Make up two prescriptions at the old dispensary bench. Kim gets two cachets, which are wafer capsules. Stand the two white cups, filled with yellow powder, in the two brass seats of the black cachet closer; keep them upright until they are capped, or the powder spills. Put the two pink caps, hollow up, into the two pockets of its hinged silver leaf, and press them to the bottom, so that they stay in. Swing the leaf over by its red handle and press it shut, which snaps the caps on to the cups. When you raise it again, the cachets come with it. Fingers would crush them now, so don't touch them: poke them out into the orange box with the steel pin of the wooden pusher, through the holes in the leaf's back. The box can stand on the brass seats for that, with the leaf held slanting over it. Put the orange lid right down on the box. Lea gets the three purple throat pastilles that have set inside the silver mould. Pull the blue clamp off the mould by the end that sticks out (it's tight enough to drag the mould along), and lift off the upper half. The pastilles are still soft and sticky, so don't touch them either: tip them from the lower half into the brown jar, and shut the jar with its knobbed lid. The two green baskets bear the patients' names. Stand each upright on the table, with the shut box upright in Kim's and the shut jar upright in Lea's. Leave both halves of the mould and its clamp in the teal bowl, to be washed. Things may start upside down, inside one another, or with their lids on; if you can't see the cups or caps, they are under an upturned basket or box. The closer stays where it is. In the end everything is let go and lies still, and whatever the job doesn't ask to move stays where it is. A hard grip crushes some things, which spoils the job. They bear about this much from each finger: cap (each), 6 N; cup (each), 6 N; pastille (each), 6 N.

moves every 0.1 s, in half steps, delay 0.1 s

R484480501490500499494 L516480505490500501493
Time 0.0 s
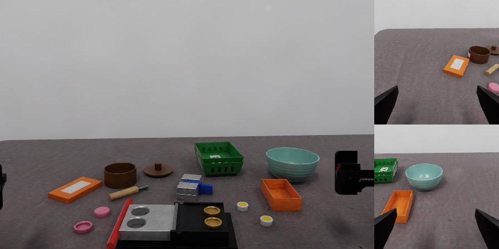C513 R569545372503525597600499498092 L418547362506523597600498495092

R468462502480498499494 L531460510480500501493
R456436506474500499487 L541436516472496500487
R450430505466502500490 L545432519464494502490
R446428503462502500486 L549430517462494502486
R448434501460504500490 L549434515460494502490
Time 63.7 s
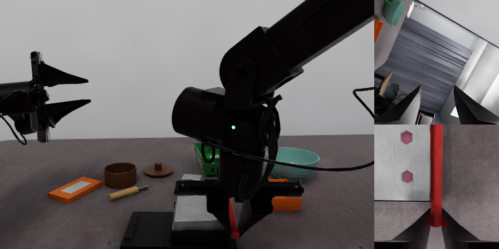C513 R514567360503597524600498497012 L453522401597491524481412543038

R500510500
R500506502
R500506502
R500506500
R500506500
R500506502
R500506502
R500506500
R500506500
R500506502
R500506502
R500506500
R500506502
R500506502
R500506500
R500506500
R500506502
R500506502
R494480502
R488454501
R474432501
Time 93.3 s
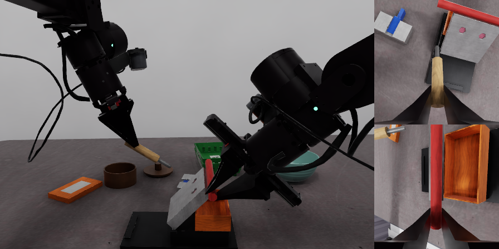C513 R506550361436572528574567498012 L478541385542591493517485403014

R498496498 L515500481491504512490
R496496498 L513500485493504512490
R496496498 L515500485493504512490
R496496498 L511500487495504510490
R496496498 L507502488495502510490
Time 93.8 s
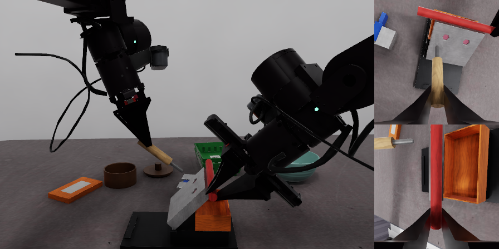C513 R506550361436571528574567498012 L483540382536592488514482403014

R498498498 L507502490496502508490
L509500488496502508490
L509500488496502508490
L502502492498502508490
L496502496
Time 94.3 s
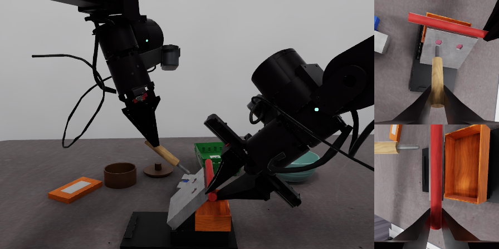C513 R506550361436571528574568497012 L486540380533593484512479403014

L494502500
L496502500
L496504500
L496504500
L496502498
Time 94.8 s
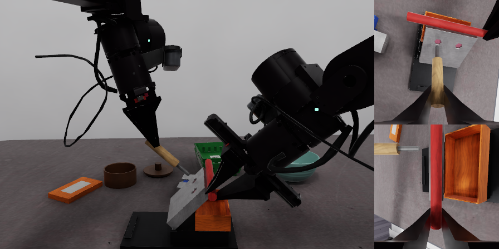C513 R506550361436571528574568497012 L486540380531594484512479403014

hold
hold
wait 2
L508504498
L516506497500498504490
L518510497
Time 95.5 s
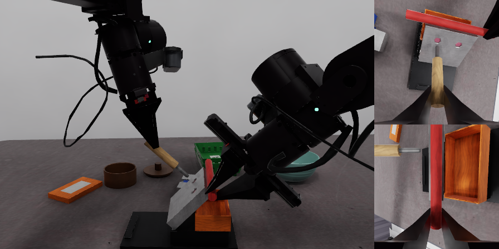C513 R506550361436571528574568497012 L486541380530594484512479403014

L516512501
L514512503
L514512505
L514514503
L516514503
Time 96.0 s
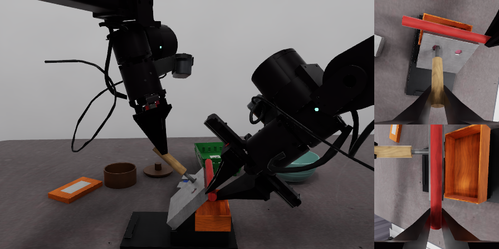C513 R506550361436571528573568497012 L489543379528595484513479403014

L512510503
L506504502
L492492504
L482482503
L478476497
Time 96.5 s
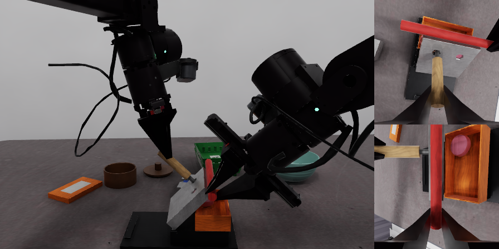C513 R506550361435571528573568497012 L490544379528595483514479403014

L476476491
L485484479
L493494474
L499498476
L503498488
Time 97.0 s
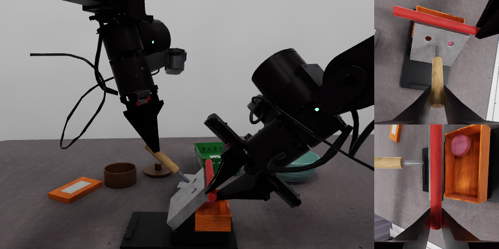C513 R506550361435571528573568497012 L486541375528595483514479403014

L500498492
L501498490
L501496486
L501496486
L501498486
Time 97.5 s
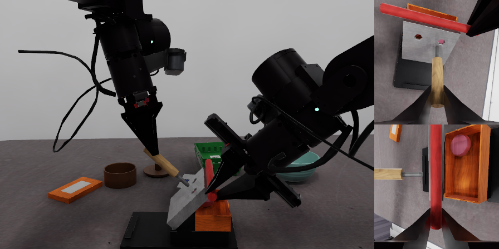C513 R506550361435571528573568497012 L486541371528595483513479403014

L502498492
hold
hold
hold
hold
L506502502
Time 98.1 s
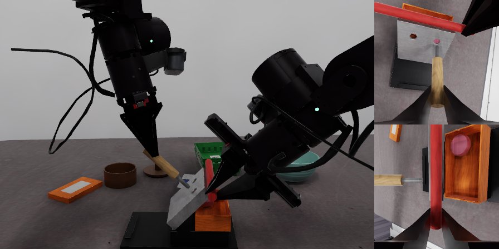C513 R506550361435571528573568497012 L486540370528594483513479403014

L512508503
L514512501
L514514501
L512512501
L512514501
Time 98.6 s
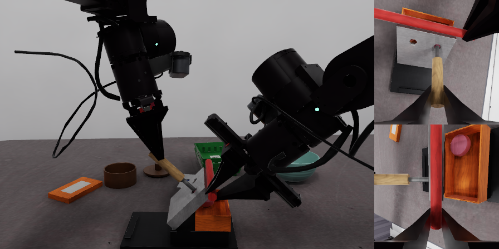C513 R506550361435571528573568497012 L488542370529594484513480403014

L512514501
L514514501
L510508501
L504504502
L494496502
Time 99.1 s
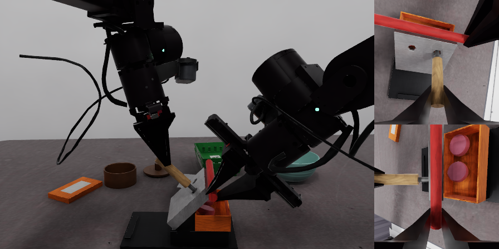C513 R507551361436571528574568497012 L491544370529594484513480403014

L484488501
L478480501
L476476503
L476476501
L476476499
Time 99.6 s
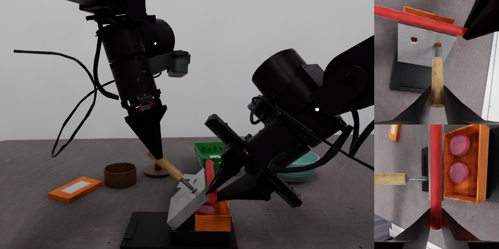C513 R507551361436571528574568497012 L487541370528595484514480403014

L484484499
L494492500
hold
hold
hold
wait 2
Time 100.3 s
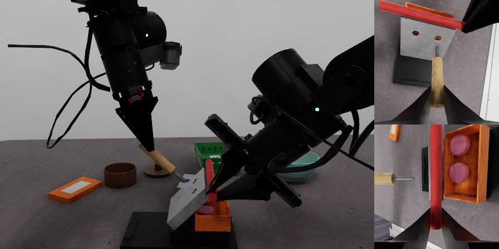C513 R506550361436571528573568497012 L484538370528595484514480403014

hold
hold
L482496501502498496490
L464492504504496492490
L447504511511490483490
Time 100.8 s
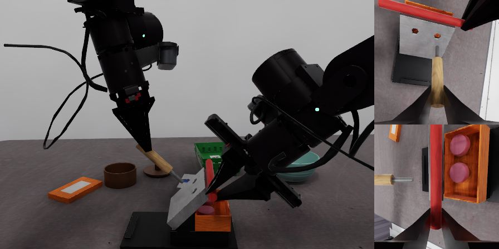C513 R506550361435571528573568497012 L482538370529594484514480403014

L443522515515486477490
L461520516513490481490
R480488501500500492490 L465522520515490479490
R462476500499500484490 L457530518517488475490
R470482500499500486490 L461522518515490481490
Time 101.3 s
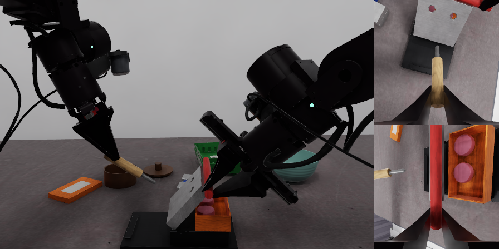C513 R504549361437573528575566497012 L469543372544590496522485404014

R464490500499500480490 L465522520517490481490
R448488499499498476490 L459530518519488477490
R456492500499500480490 L463524516515490481490
R458502500499500478490 L465524520517490479490
R446506499500498472490 L457530520519488475490
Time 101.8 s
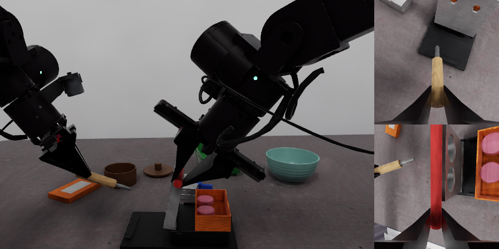C513 R493546361449582527584554497012 L458551375557582511531491405014

R456506498499498478490 L463526516515490481490
R458516498501500478490 L465524518517492481490
R450524499499498474490 L459530518519490477490
R456522500501500478490 L463526516515490483490
R464530498501498476490 L465524516517490481490
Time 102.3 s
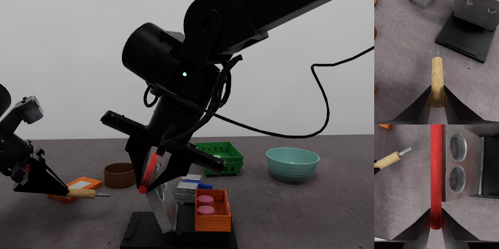C513 R481549362465590526593537496012 L446559377567570525540495408014

R460540500502500472490 L457532518519488477490
R466536498501500478490 L463528514515490483490
R474542499501498476490 L467524514517492483490
R476548499501498474490 L467524514517492481490
R478548499501498476490 L469524510515490485490
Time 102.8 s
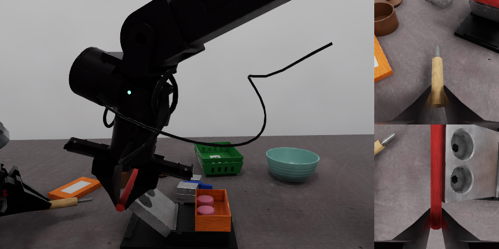C513 R472557362482595525598520496012 L437567380573556538548497412014

R488540497501498480490 L488508507510496493490
R492536498501498482490 L500496504506500496490
R494534498501498484490 L502496500
R496524498501498488490
R498520498501498490490
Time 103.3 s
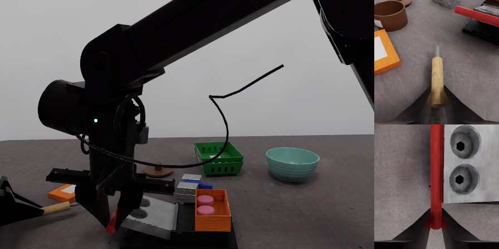C513 R469565362494597524600507496012 L434570381575551543550499414014

R500522498503498490490
R498524498503498490490
R500524498503498490490
R500524498503498488490
R502524498503498488490
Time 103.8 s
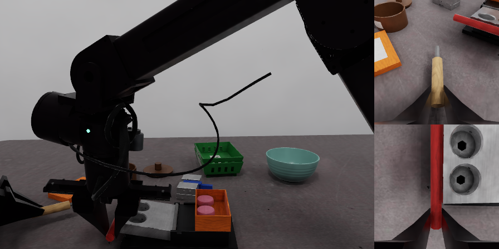C513 R469568362498597524600503496012 L434569381575550543550499414014

R502520498503498490490
R502512498502498494516
R502510498502498496516
R502510500502498494513
R511508511507498490500
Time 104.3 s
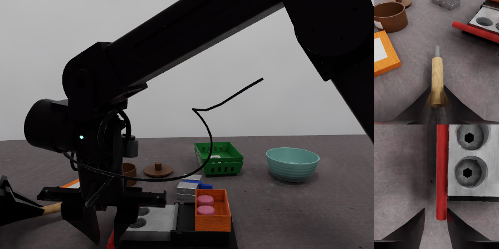C513 R467570360499598521600502497026 L434569381575550543550499414014

R511508511507498490500
R511508511506498492500
R512506509504498494500
R508504504504498496500
R504502502
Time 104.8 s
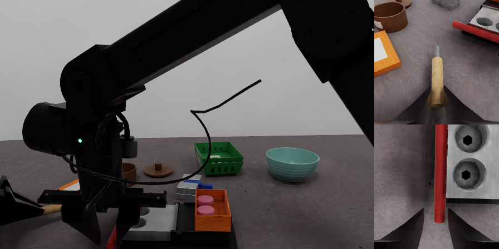C513 R468571361501597523600500498027 L434569381575550543550499414014

hold
hold
hold
R500480496500500500494 L500510500
R500460492500500500494 L500520502
R508436500 L498522502
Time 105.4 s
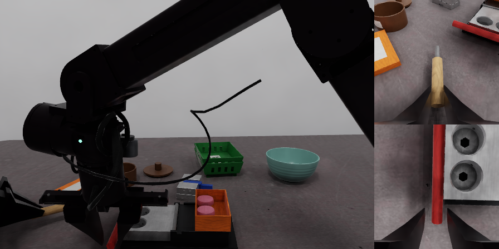C513 R468570361502597524600498498024 L434570381575550543550499414014

R513422511504500502500 L498518502
R517422515504500504500 L498516502
R523426523504500502500 L500510502
R527428526504498502500
R528426528504498502500
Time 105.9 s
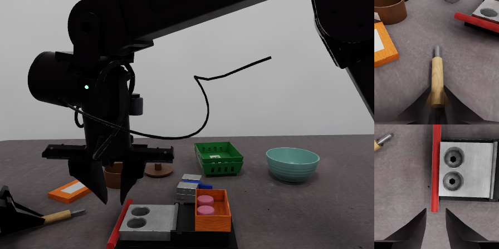C513 R470553364499596526600501499022 L434574381575550543550499414014

R519450517
R523454521504498502500 L500502498500500500514
R528450528 L500502500500500500511
R534434540504498504500 L500500500500500500507
R522452527
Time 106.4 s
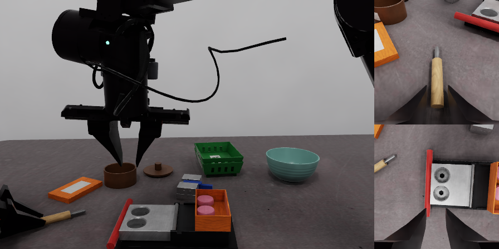C513 R477539371497595530600503500022 L434574381575550543550499414024

R525460525502498504500 L494494498
R532458534502496502500 L488486493
R538446544504496504500 L486484491
R526460530 L492490492
R527470526500496504500 L490486491
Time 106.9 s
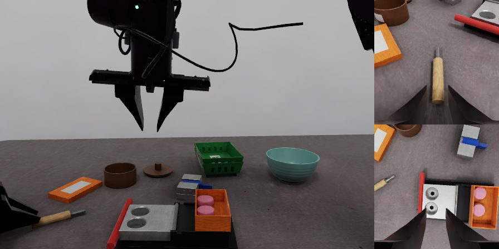C513 R483530379495594533600505501022 L432572380575550544551499414024

R532470536500496506500 L485480489
R541460550502498508500 L481474487
R528468534504498506500 L489484489
R526476530502496504500 L496474492
R530476540502494506500 L498460496
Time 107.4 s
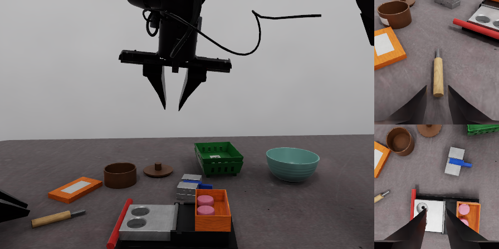C513 R491524389493594535600507502022 L429567378575550544551499414024

R543474557504496506500 L498448498
R528480538504496506500 L500468496
R522482535504494508500 L502474496
R526484544503494510500 L504470498
R539484560504496508500 L504462502
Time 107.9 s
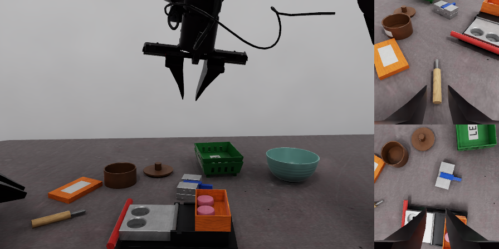C513 R499521399491593536600508504022 L429558378575550544551500414024

R526484542504498508500 L504478500
R522494537504494508500 L502494498
R525502546504494508500
R537502562506496508500
R524500543504496506500
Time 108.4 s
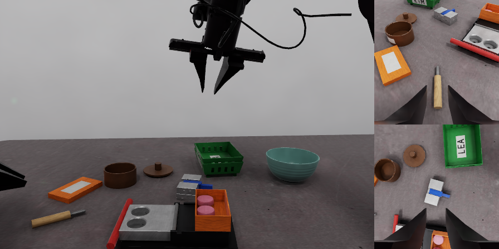C513 R511520412488591539599511505022 L429554378575550544550500414024

R518506541504494506500
R523510547506494508500
R533514562505494510500
R523510545504496506500
R516516539506494508500
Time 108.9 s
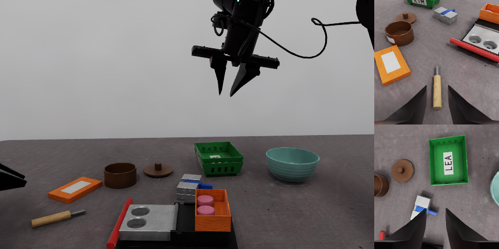C513 R519523422486591540599513506022 L429554378575550544551499414024

R519520545508494508500
R529526558507496510500
R519514545506498506500
R512524539506494508500
R514534541506492508500
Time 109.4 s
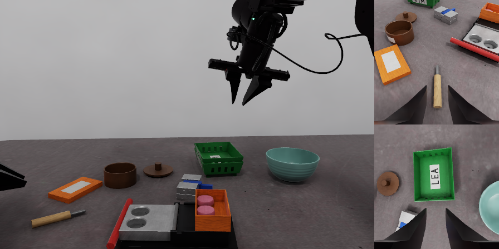C513 R526530431484589542599514507022 L429555378575550544551499414024

R523542551507494510500
R518528537506496506500
R506532530508496508500
R504540532508494508500
R504544532508494508500
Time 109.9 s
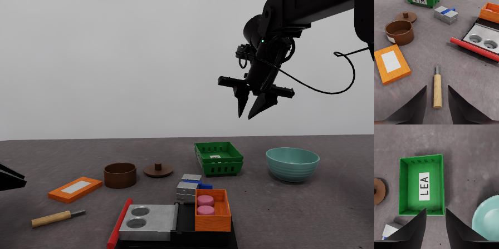C513 R531540438481588544598516510022 L429555378575550544551499414024

R508534533508496508500
R497528526506496508500
R487522519504496506500
R483518515504496506500
R485514513504496506500
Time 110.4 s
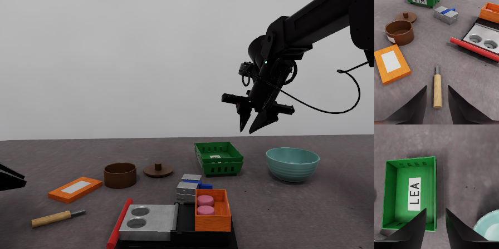C513 R533549443479587545598518511022 L429555378575550544551499414024

R485512511504498506500
R487510511502498506500
R487510511
R487510511502498504500
R487506511504498506500
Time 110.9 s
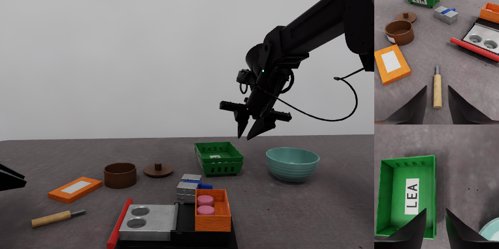C513 R532553444479587545598518511022 L429555378575550544551499414024

R487500509504498506500
R490496507504498506500
R492498504
R492498504
R490496503
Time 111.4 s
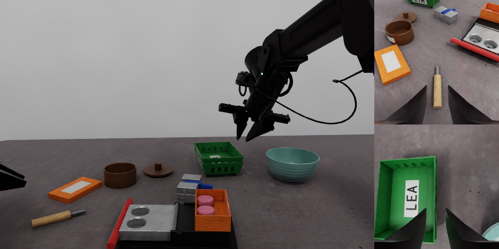C513 R532554445479587545598518512022 L429555378575550544551499414024

R490494505
R494494504
R496496502
R498498502
hold
